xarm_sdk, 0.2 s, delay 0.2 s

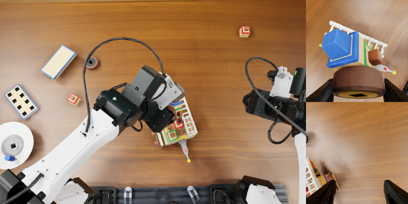R 256 -260 200, 44 19 -88, -20 -93 -30, 53. L 230 -12 180, 12 -53 -84, -79 -56 25, 51. Camera 33 30 903, 31 0 -95, -2 -100 0
right.set_servo_cartesian([255.7, -260.4, 199.7, -161.1, -21.9, -19.2])
right.set_gripper_position(472)
left.set_servo_cartesian([229.9, -11.7, 179.7, 163.7, -29.2, -46.6])
left.set_gripper_position(452)

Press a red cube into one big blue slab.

right.set_servo_cartesian([233.1, -322.0, 196.5, -180.4, -30.1, -14.3])
right.set_gripper_position(478)
left.set_servo_cartesian([205.3, -15.2, 169.0, 135.1, -29.9, -31.0])
left.set_gripper_position(361)
